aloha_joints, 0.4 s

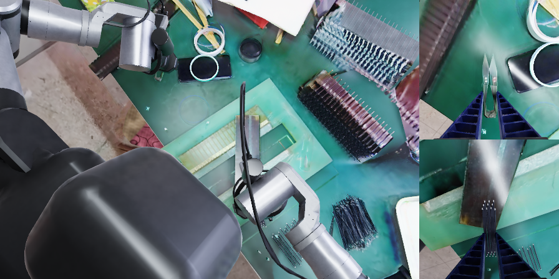R joints -51 -41 69 -113 -52 88 -67, 247 -117 39, 0 0 -100, 85 -53 0, 18. L joints -42 73 -61 -105 54 63 8, 357 340 52, 22 13 -97, 49 -87 0, 23. Camera 124 -61 1057, 17 15 -97, 67 -74 0
[-0.738, 1.268, -1.068, -1.833, 0.947, 1.100, 0.137, 0.22, -0.899, -0.717, 1.211, -1.977, -0.902, 1.542, -1.166, 0.18]

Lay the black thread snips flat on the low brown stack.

[-0.702, 1.371, -1.083, -1.676, 1.112, 0.878, 0.602, 0.10, -0.980, -0.518, 1.160, -1.720, -0.930, 1.574, -1.089, 0.13]
